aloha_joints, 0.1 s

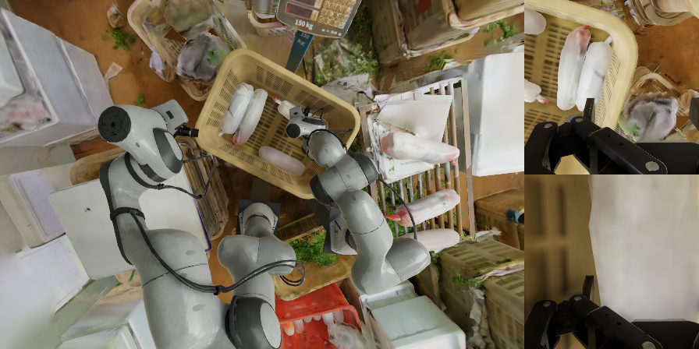R joints 37 85 -12 -85 -55 166 24, 510 -1 -278, 27 -29 -92, -87 34 -36, 87. L joints -4 -10 42 -134 8 126 40, 382 519 287, 0 -1 -100, 11 99 -1, 87. Camera 391 242 1051, -18 -2 -98, 9 -100 0
[-0.065, -0.168, 0.726, -2.346, 0.140, 2.206, 0.690, 1.00, 0.651, 1.480, -0.208, -1.475, -0.958, 2.897, 0.419, 0.99]

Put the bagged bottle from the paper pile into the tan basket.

[-0.065, -0.168, 0.726, -2.346, 0.140, 2.206, 0.690, 1.00, 0.659, 1.480, -0.216, -1.484, -0.959, 2.907, 0.430, 1.00]
